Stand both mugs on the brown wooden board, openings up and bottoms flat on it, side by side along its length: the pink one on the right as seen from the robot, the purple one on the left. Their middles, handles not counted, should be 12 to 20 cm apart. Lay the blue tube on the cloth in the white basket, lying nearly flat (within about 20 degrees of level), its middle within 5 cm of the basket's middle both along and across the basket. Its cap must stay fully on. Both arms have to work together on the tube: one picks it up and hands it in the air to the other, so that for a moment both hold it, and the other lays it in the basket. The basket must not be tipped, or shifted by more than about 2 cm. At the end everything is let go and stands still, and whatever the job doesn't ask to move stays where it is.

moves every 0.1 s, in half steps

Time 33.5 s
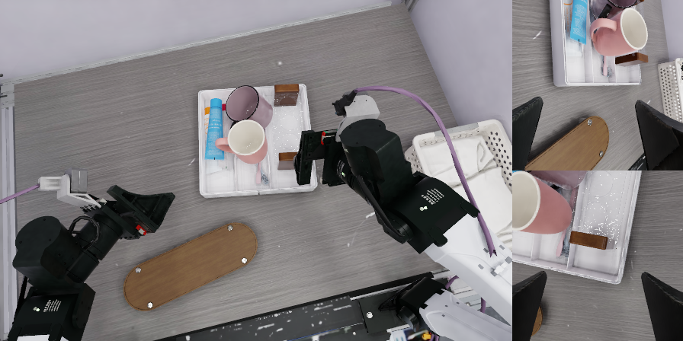C574 R528651300467566568594525521089 L452649279540539583570429500090

R485500511497496493491
R468498521493492486491
R446496539489488475474
R429486551489484469480
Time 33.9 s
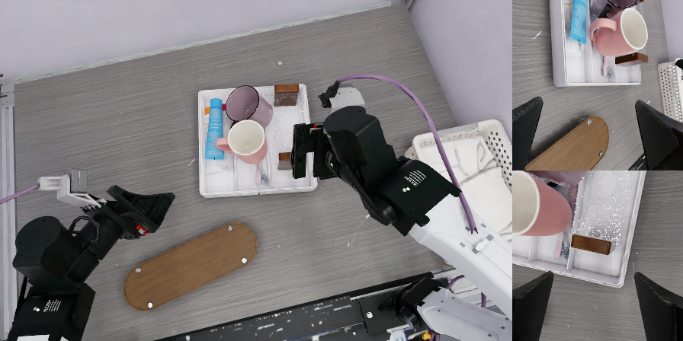C574 R525652302470570564595521522076 L452649279540539583570429500090

R439482543493484470486
R445490541492484465486
R452496538490484463486
R457496535492486465490
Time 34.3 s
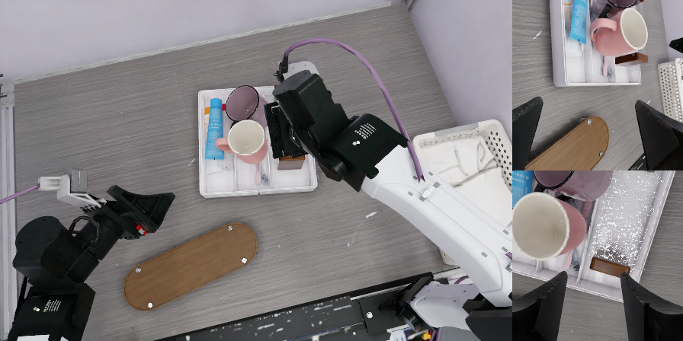C574 R512651311475578557595509530049 L452649279540539583570429500090

R460508532492486465495
R471514520491488467500
R472508522493490470500
R475506519494490472500
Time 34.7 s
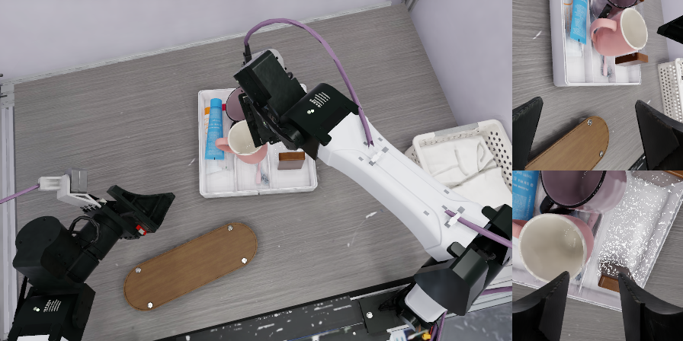C574 R505653316481584551593499536045 L452649279540539583570429500090

R487506513495492476500
R492504508497494479500
R497502505498494483500
R492498508499494485500
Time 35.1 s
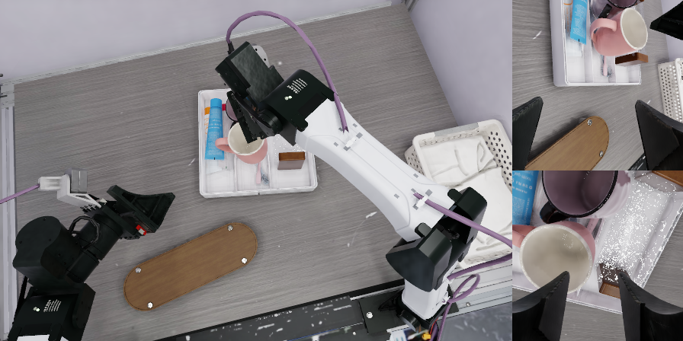C574 R502655318486587548592494539045 L452649279540539583570429500090

R490500508499494485500
R490500510499494485500
R490502508499496485500
R495502505499496487500
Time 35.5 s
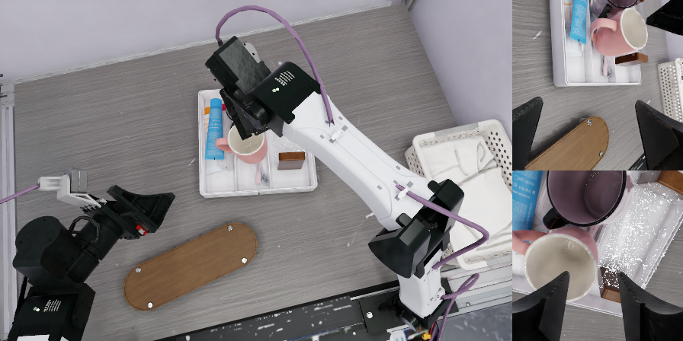C574 R500656320488588546591491541045 L452649279540539583570429500090

R500500502500498490500
R502496498502498490500
R502494498504498493500
R500492500505498495500
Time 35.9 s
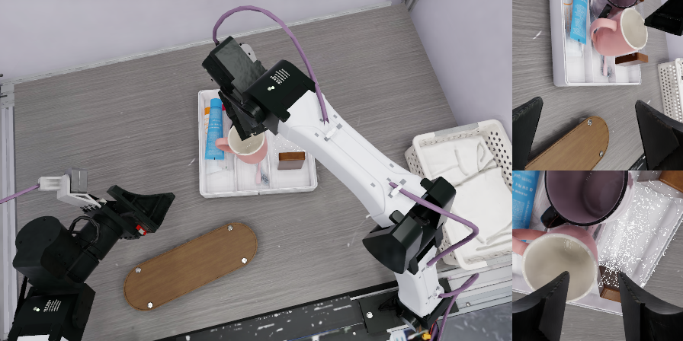C574 R500657319490589545590489541045 L452649279540539583570429500090

R500492502505498495500
R502494502505498495500
R502492502505498495500
R500494502503498495500
R500494502
R500494502
R499492504
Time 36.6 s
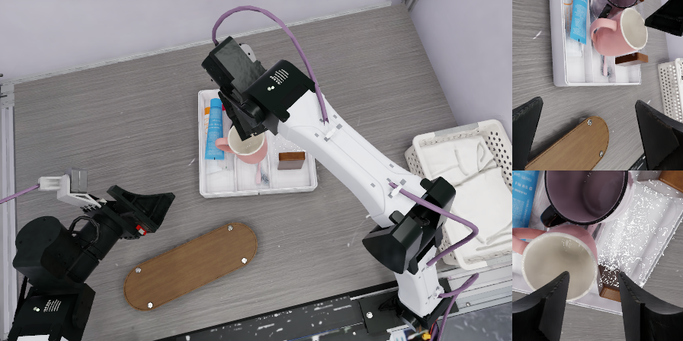C574 R500656319490589545590489542045 L452649279540539583570429500090

R499494504
R500494502
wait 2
R504516501
R506536501
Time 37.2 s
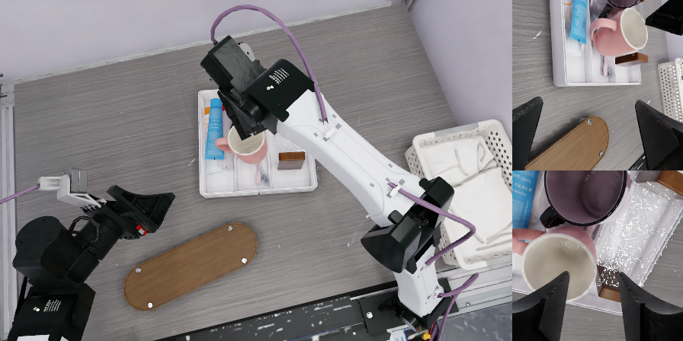C574 R500656319491589545590488542045 L452649279540539583570429500090

R508554500500500498500
R508554502
R502526511508502508500
R498506516511502513500
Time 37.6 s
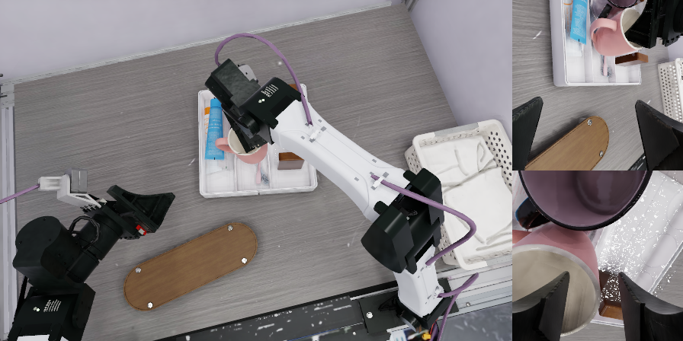C574 R503671317496592540589485543045 L452649279540539583570429500090

R496484518513502513500
R494470515511500513500
R495468511510500510500
R498470508508500510500
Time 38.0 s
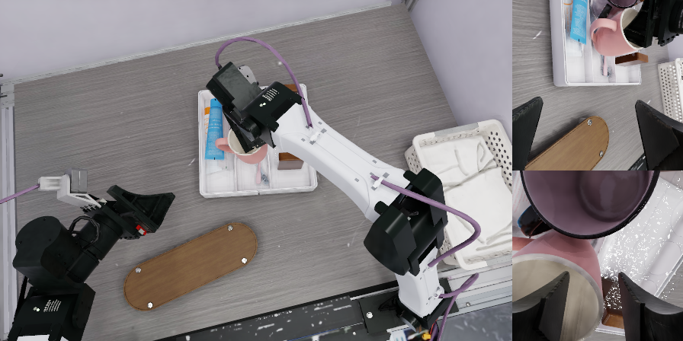C574 R502672318494590542589486543045 L452649279540539583570429500090

R501470506506500508460
R501472504506500508460
R501472504506500508468
R502472502505500507491
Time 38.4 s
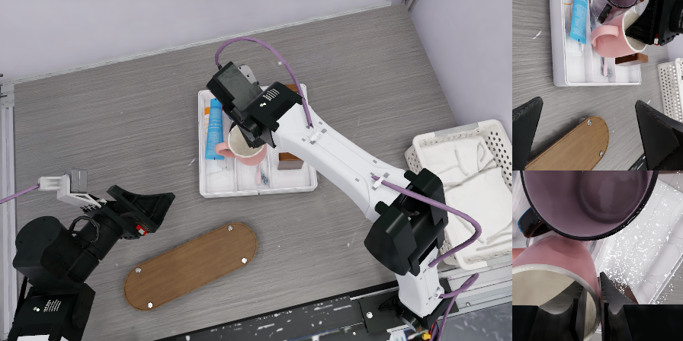C574 R502671318494590543589486543011 L452649279540539583570429500090

R501472504504502509491
R501472504506502510491
R502454500506502510491
R504436499506502510491
R507408495505502507491
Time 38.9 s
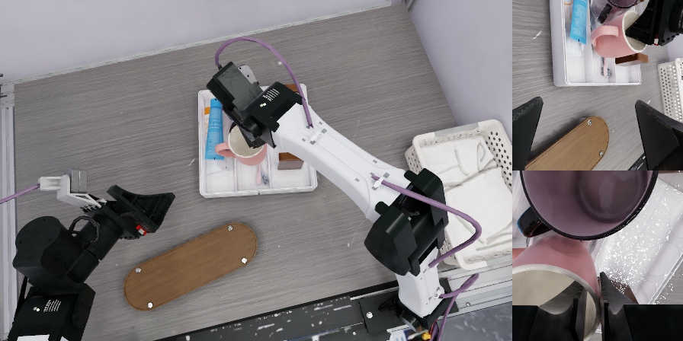C574 R502671318495590542589485543011 L452649279540539583570429500090

R510378492506500508491
R505378497508502510491
R508384481508504512491
R519394461506506510491
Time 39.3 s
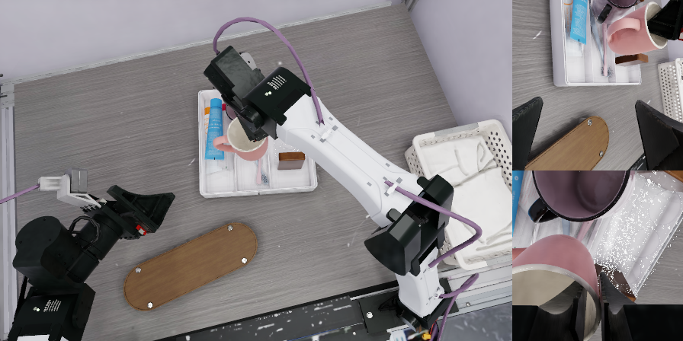C574 R503661317494590542589485543011 L452649279540539583570429500090

R522398456504506509491
R516392440509510514491
R509392426512514519491
R506402413514518520491
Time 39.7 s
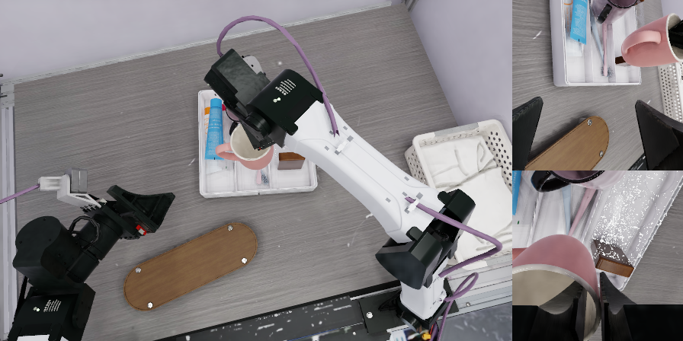C574 R505652309494591542590486541011 L452649279540539583570429500090

R502428402510520519491
R498452403509524516491
R493472406507526516491
R495478439507524514491
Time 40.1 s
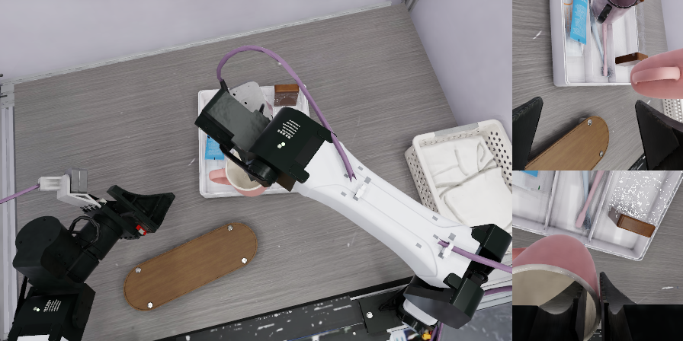C574 R503648293493590543592489537011 L452649279540539583570429500090

R491480442509524514491
R487480442511526517491
R482482428512528517491
R484478443511522517491
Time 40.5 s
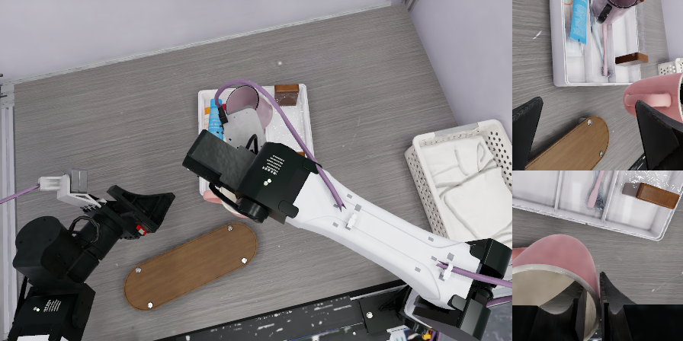C574 R500651282496590544595490531011 L452649279540539583570429500090

R480478444510522519491
R486484445510526519491
R490490438511528517491
R484500429511524517491 L511502513502506502500
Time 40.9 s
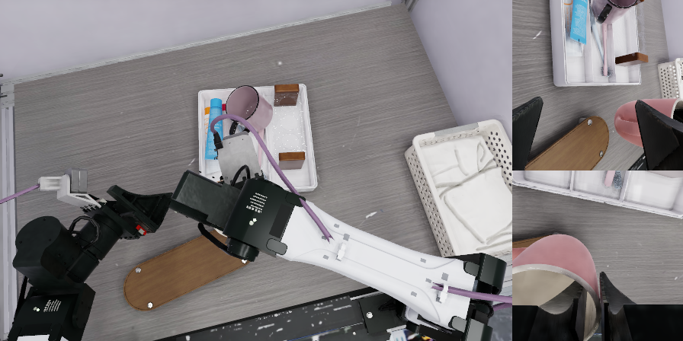C574 R497653272496589545597492524011 L452649279540539583570429500090

R478506425510524519491 L523504526501510506500
R485506441510522519491 L527502533502514509500
R485504460510522519491 L541488555509522512490
R483498474512520519491 L549468575519526517490
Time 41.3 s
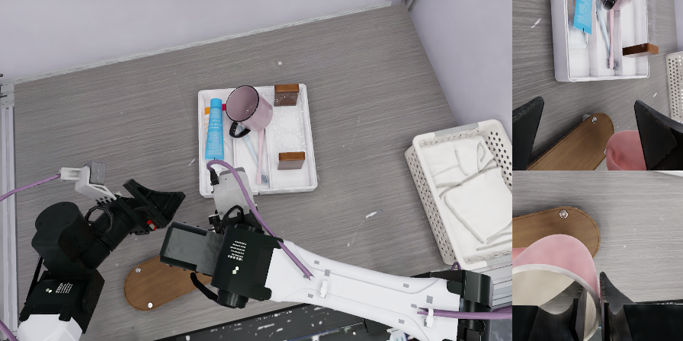C574 R495659260498589545598493520011 L456655282544545578572430500084

R485492484512518519491 L552462580523528518492
R489486495511516517491 L557466581522532519493
R493482503509512514491 L557468581522534519493
R495478511509510514491 L554466576523532518495
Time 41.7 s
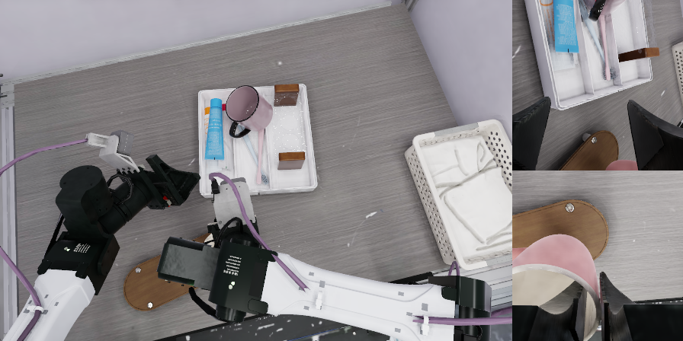C574 R493660257497589546599495516011 L464655293550546573576437487074

R497478514509508512491 L559472573520536519493
R497478512509508512491 L562480568516538518494
R499478512510508510491 L559480563514536518495
R499478512510508510491 L561486563512538517493
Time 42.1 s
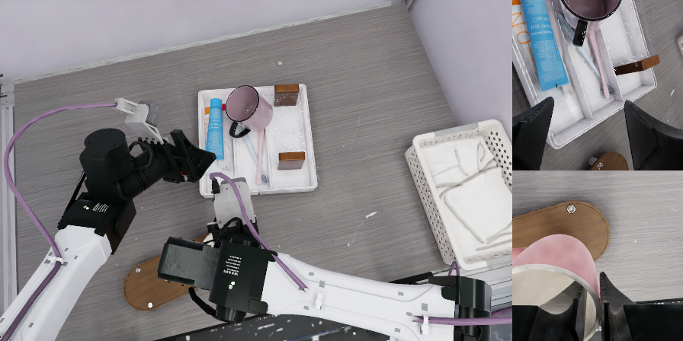C574 R493660257497589546599496515011 L471654303556547568578443475068

R499478512510506510491 L562490559510538519493
R500478510508506510491 L559488557511536517495
R500478510508506510491 L563490557511538517493
R500478510508506510491 L564494554508540518493
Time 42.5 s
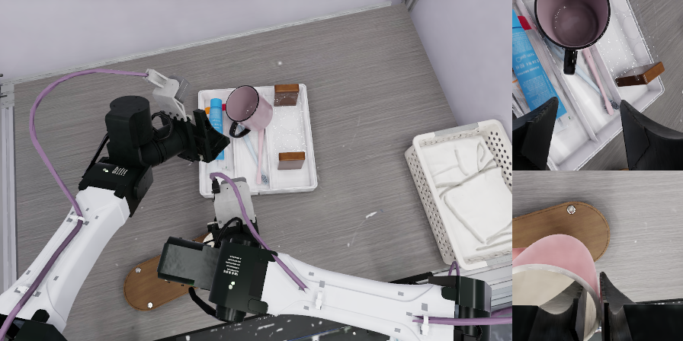C574 R493660258497589546599496515011 L479655313561550561578451462060

R500478510508506510491 L560492551509536516495
R500478510508506510491 L559496546507536516493
R500478510508504510491 L554500535505534513493
R500480508506504508491 L550496534503532513495
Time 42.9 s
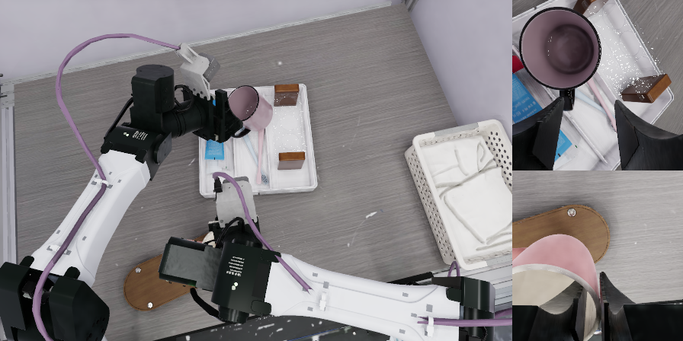C574 R493659258496588548599498513011 L488656324565554553575460448049

R499486506505502507491 L543496526504528511500
R499494504 L534494514502524509500
R497498503 L529494507501520506500
R500496502 L525492506501518504500
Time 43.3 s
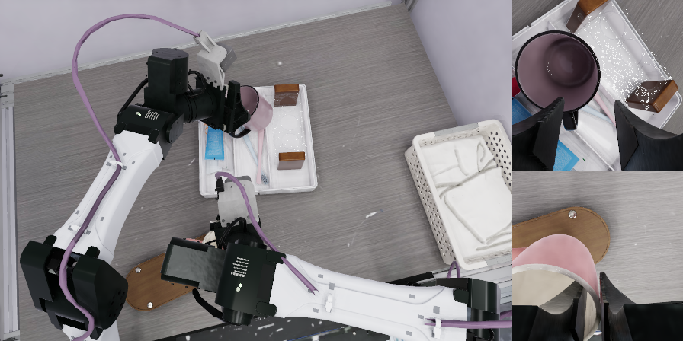C574 R493658259495587549599499513011 L492657328566557548573464442048

R497494503 L527490508502518502500
R497494503 L527490506502518500500
R498494502 L528490504502516500500
R500494502 L526490502502516500500
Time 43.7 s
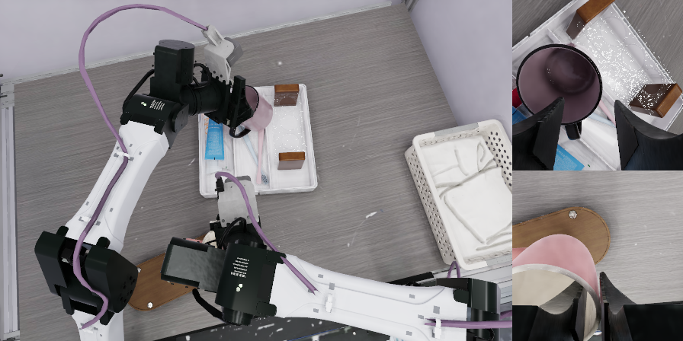C574 R493658259495587549599499513011 L494658330567559546572465439048

R498494502 L526488502502516500500
R497494503 L522486501502514498500
R498494502 L517488496502512498500
R498494502 L514488491502510498500
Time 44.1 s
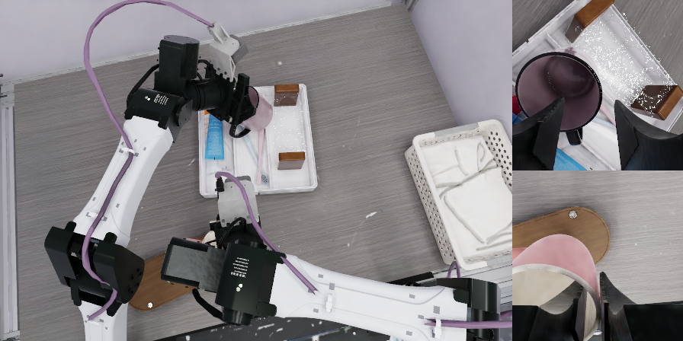C574 R493658259495587549599499513011 L495658331567560544571466438048

R498494502 L514486491503508497500
R498494502 L516484493503508497500
R498494502 L516484493503508497500
R500494502 L516484493503508497500
R498496502 L515484495503508497500
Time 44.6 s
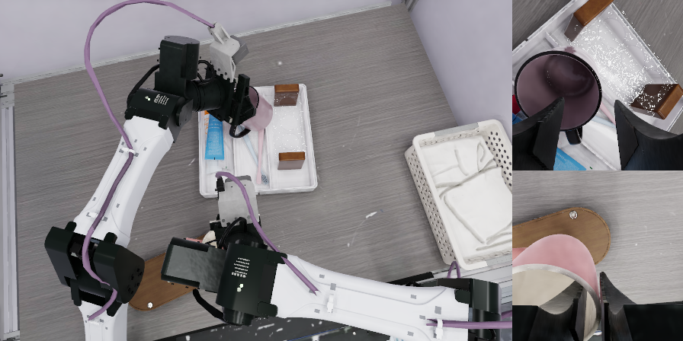C574 R493658259494587549599499513011 L495658331567560544570466437048

L513484495503508497500
L513484497503508497500
L511486498503506497500
L511486498503506497500
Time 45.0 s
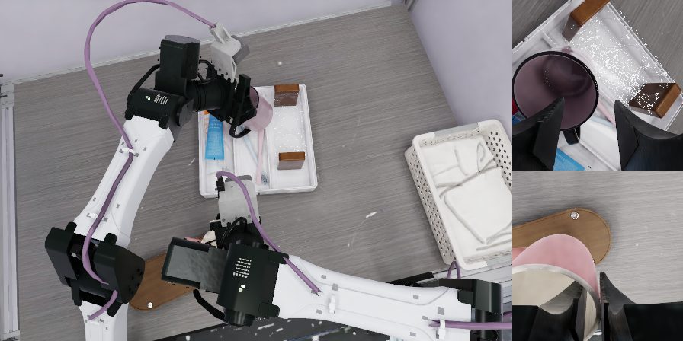C574 R493658259494587550599500513011 L495658331568560543570466437048

L511488498503506497500
L511488498503506497500
L511488498503506497500
L511488498503506497500
L511488498503506497500
L510490500503504497500
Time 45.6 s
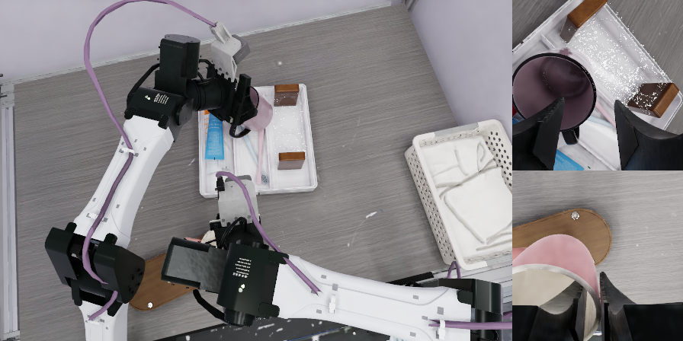C574 R493658259494587550599500513011 L496657331569559542569466436048

L506494499
L504500499
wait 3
R498506502
R496512501498500498491
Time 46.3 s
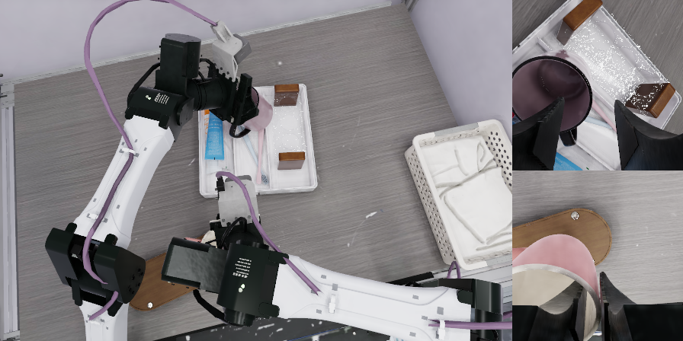C574 R493658259494587550599500513011 L497656330570558542568466435048

R494514501
R492518500497500497491
R489522502
R489524502
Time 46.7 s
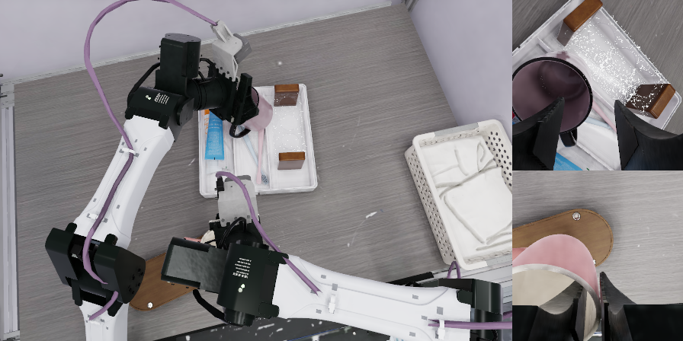C574 R492658259493586550599501513011 L497656331570558542568466435048

R487530501495500497491
R490536500493500496491
R490536500493500496491
R492538498493500494491
